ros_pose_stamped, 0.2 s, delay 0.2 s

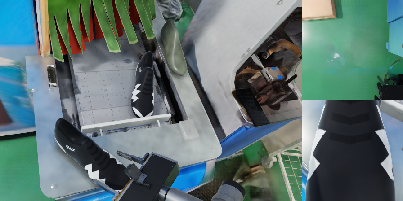R 408 5 57, 63 50 -59, 63 -78 1, 92. L 398 414 105, 31 2 -95, 4 -100 0, 92. Camera 246 134 705, 44 -39 -81, -28 -92 29
right_pose: {position: {x: 0.4084, y: 0.0046, z: 0.0572}, orientation: {x: -0.841, y: -0.297, z: -0.428, w: 0.148}}
right_gripper: {position: 0.0920}
left_pose: {position: {x: 0.3982, y: 0.4136, z: 0.1052}, orientation: {x: -0.987, y: -0.020, z: -0.159, w: 0.005}}
left_gripper: {position: 0.0920}

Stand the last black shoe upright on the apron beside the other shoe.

right_pose: {position: {x: 0.4546, y: -0.0385, z: 0.1337}, orientation: {x: -0.878, y: -0.196, z: -0.427, w: 0.095}}
